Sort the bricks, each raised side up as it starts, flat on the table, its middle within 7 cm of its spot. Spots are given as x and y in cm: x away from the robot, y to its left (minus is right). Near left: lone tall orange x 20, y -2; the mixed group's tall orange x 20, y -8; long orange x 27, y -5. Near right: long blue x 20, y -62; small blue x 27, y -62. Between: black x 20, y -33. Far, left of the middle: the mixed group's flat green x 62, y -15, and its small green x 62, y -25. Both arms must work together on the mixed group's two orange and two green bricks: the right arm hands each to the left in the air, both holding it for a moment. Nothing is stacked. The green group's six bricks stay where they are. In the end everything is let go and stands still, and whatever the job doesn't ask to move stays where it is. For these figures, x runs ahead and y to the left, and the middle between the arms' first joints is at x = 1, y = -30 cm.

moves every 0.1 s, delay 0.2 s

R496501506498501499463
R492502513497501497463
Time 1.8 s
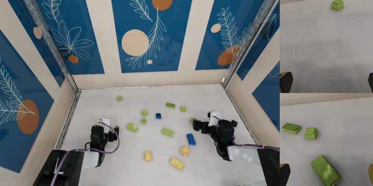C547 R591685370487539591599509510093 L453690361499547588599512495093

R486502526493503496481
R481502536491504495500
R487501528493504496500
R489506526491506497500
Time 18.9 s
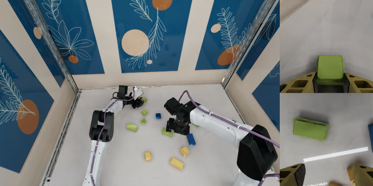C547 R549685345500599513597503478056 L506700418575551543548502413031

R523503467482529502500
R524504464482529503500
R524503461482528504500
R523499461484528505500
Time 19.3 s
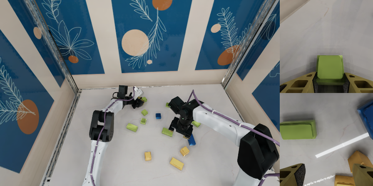C547 R552686342496600503588505453056 L506700418575551543548502413031

R520494464486526506500
R516493469489521504500
R513494472490518504500
R512496473490516503500
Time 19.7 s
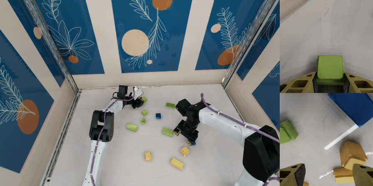C547 R557688336489599493573504432056 L506700418575551543548502413031

R513497474491516504500
R512496477492514503500
R511496478493514504500
R510496479494514504500
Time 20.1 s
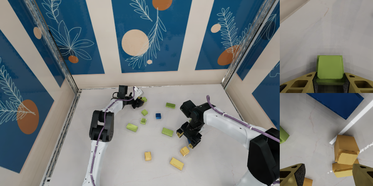C547 R558688332484598489563502422056 L506700418575551543548502413031

R510496480495511503500
R508496483495508502500
R505496486496505501500
R506497486496503500500
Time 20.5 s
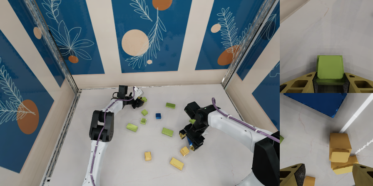C547 R560688330479597488555502416056 L506700418575551543548502413031

R506497486496503500500
R506497486496503500500
R506497487497502500500
R505497489497501499500
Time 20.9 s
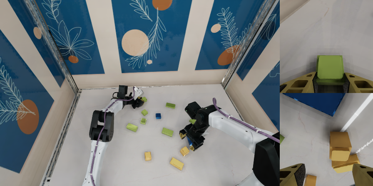C547 R560687330478597488554502416056 L506700418575551543549503413031

R504499491497501499500
R503500493497500499500
R502501494
R502500497
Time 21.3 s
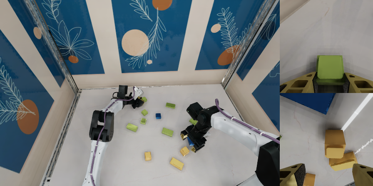C547 R561686328477597488552502415056 L506700418574551543549503413031

hold
hold
hold
hold
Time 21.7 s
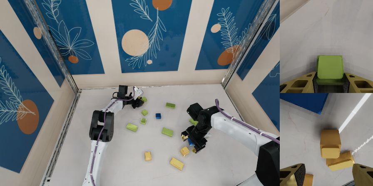C547 R561687327478596486552499414056 L506700418574551543549502413031

R497507503502500501500 L500501499499500500525
R495515506504500501500 L500501499500500500525
R494521505504501501500 L500501499500500500521
R493523508505501502500
R493520509505501502500
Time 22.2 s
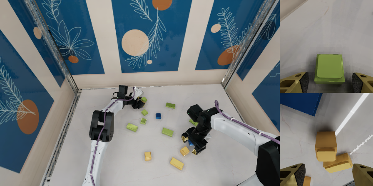C547 R562689325478596484551498414056 L505700418574552543549502413054

R493518510504501501500
R493516511504500501500
R493517510503500501500
R495520506 L500489500
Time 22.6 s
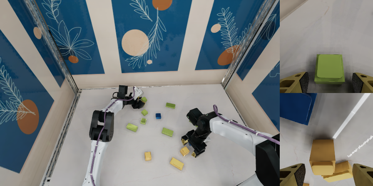C547 R562694325478596486551499414056 L505700418574552543549502413054

R496521504500500500500 L500479500
R496518504 L500465500
R495513507 L500450500
R494510507 L500439501
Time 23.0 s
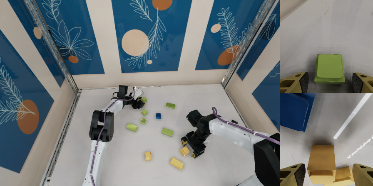C547 R562697324478596486550499414056 L505700418574552543549502413054

R494509507 L501431499503500499500
R495509506 L501424497506501499500
R495509506 L502429499508501498500
R495507505 L502432493509502498500
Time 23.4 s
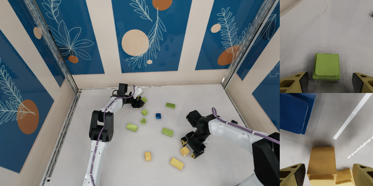C547 R562698324478596486550499414056 L505698416573556539550496413054

R496504503 L502438487509502498500
R497502502 L501445473507503499500
L501448466508504499500
R500500500500500500460 L503450463510504499500
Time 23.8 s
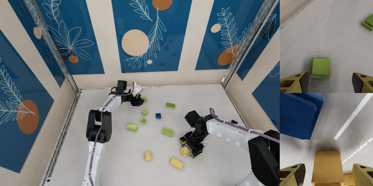C547 R561700326478596486550500414056 L504690412573557539550495413054

R501500499500500500460 L504450464513505498500
R501500499500500500464 L505451479516505498500
R501500499499500499472 L506454479517506498500
R501500499500500499473 L507457475517506498500
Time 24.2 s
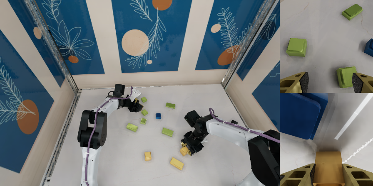C547 R561700326477597487550500414029 L502688399572561534550490414054

R501500499500500499473 L508461473515506498500
L509459472516506498500
L510458472517507498500
L509461468515507498500
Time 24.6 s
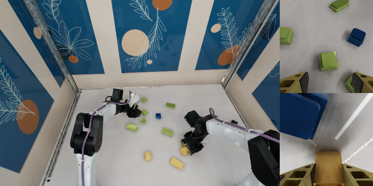C547 R561700326477597487550500414029 L500687387572561533549490413054

R501494499 L509461467515507498500
R501488499 L508463466515507498500
R501483499 L508466463515507498500
R502482500 L508466477515506498500
